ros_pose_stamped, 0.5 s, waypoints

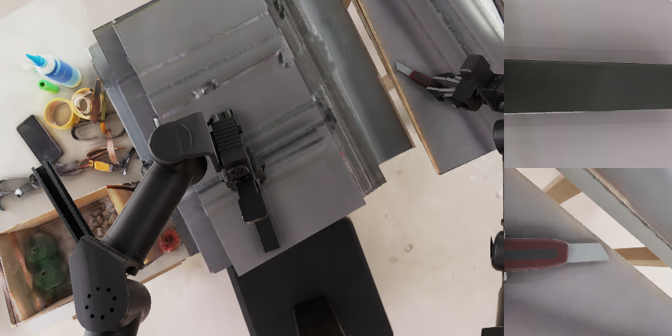R 462 -517 95, 47 37 -80, 63 -78 1, 26. L 396 24 235, -34 0 -94, 1 100 -1, 37. Camera 395 -21 1116, 3 3 -100, -35 -94 -4
right_pose: {position: {x: 0.4619, y: -0.5167, z: 0.0946}, orientation: {x: -0.893, y: -0.318, z: -0.300, w: 0.102}}
right_gripper: {position: 0.0256}
left_pose: {position: {x: 0.3964, y: 0.0236, z: 0.2353}, orientation: {x: -0.005, y: -0.985, z: 0.002, w: 0.170}}
left_gripper: {position: 0.0369}

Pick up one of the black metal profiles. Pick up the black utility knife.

right_pose: {position: {x: 0.4565, y: -0.5163, z: 0.1246}, orientation: {x: -0.896, y: -0.317, z: -0.292, w: 0.104}}
right_gripper: {position: 0.0124}
left_pose: {position: {x: 0.3960, y: 0.0238, z: 0.2706}, orientation: {x: -0.005, y: -0.985, z: 0.001, w: 0.170}}
left_gripper: {position: 0.0246}
